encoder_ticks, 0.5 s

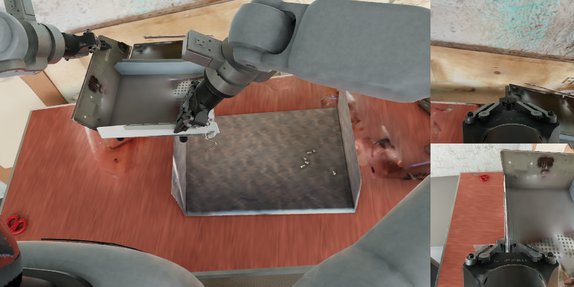R joints 36 46 -78 109 66 -30 -38, 391 29 259, -3 65 -76, 100 7 2, 7. L joints -17 -23 53 -109 -137 22 -53, 607 225 289, 68 -16 -72, 8 -95 29, 2. Camera -5 -206 857, 50 21 -84, 11 -98 -18
2457,2570,1161,3293,2795,1707,1619,7,1856,1784,2657,806,484,2298,1443,2

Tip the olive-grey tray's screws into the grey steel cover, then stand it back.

2434,2800,1197,3209,2903,1628,1752,0,1896,1943,2658,873,562,2400,1666,0
